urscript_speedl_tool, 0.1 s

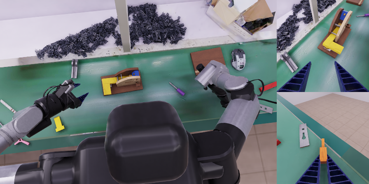R 519 1129 147, 73 48 -49, -56 0 -83, 16. L -260 1009 216, 56 62 54, 69 0 -72, 58. Camera 1159, 0 98 20, 100 0 0

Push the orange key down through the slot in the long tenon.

speedl(in_tool([0.035, 0.020, -0.113, 0.10, -0.13, -0.04]), a=5) # right
rq_move(255) # right
speedl(in_tool([0.000, 0.000, 0.000, 0.00, 0.00, 0.00]), a=5) # left
rq_move(113) # left
